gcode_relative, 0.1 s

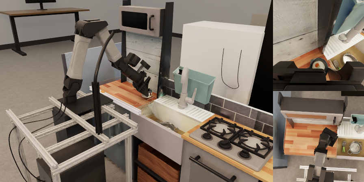R 413 -94 135, 67 -37 -64, -47 -88 2, 59. Camera -437 -950 679, 62 67 -40, 74 -68 0

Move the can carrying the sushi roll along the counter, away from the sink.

G91 G1 X-5.3 Y16.9 Z-1.4 A0.1 B0.5 C0.4 S52.1
